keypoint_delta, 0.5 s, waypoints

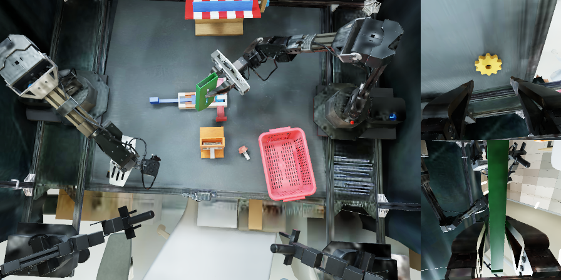R -14 837 296, -77 5 -63, 63 -1 -78, 17. L -308 991 105, -31 95 4, -20 -2 -98, 58. Camera 1048, 0 98 18, 100 0 0

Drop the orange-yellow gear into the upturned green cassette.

R500500500510500488490500512 L490546503501503502505500510
